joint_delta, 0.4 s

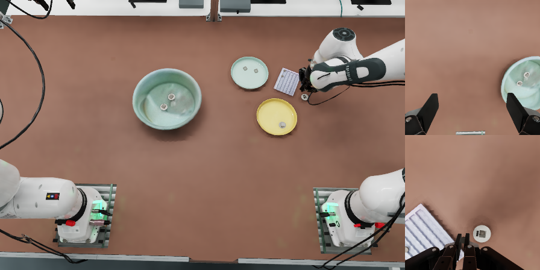R joints -11 22 21 -129 -17 150 87, 528 -419 43, 0 -1 -100, -90 -44 0, 10. L joints 2 8 0 -88 -3 97 0, 612 523 417, 3 -5 -100, 1 -100 5, 89. Camera -55 37 1038, 33 1 -94, 1 -100 -1

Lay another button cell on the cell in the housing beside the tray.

R482453514429526526491490
